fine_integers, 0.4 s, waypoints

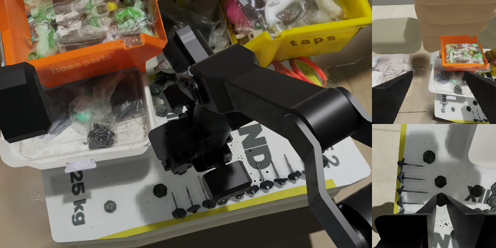R 294 -75 32, -7 19 -98, 99 10 -5, 13. L 349 165 328, 75 -1 -66, -3 -100 -2, 86. Camera 104 5 739, 33 -11 -94, -31 -95 0
29361,-7488,3214,-19888,-21883,-1405,1276,34913,16465,32776,-28583,521,-12972,8600

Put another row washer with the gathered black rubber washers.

29462,-8096,3242,-19875,-21905,-1419,430,34917,16468,32802,-28582,494,-12986,8600
